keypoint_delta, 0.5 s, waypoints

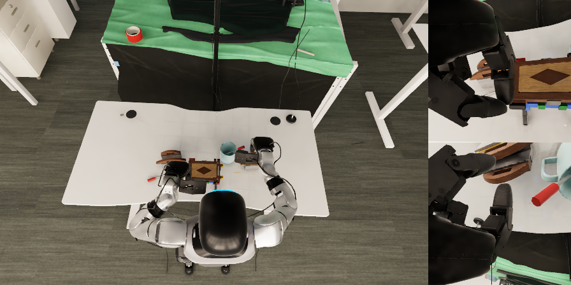R 203 996 511, -4 100 3, -20 -4 98, 24, tips 3 66 131, 2 97 125, -44 44 62. L -90 954 360, 4 99 -12, -34 -10 -94, 0, tips 19 -79 125, 19 -80 127, -33 -36 59. Camera 1129, 2 87 50, 100 -2 0

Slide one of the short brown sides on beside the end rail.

R513514520504500499511499509t500500500i500500500 L500500500500500500500500500t500499500i500499500
